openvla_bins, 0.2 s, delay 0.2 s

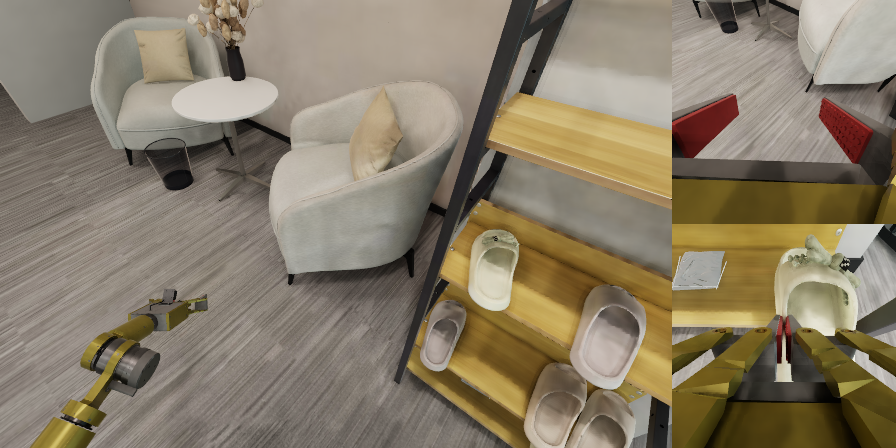R 574 691 922, 42 18 89, 78 44 -45, 3. L -416 211 910, 0 -4 100, 100 -1 0, 83. Base. Camera 1327, 0 -71 -70

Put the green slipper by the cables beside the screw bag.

130 124 134 127 126 124 0 128 127 127 128 128 128 255 128 128 128
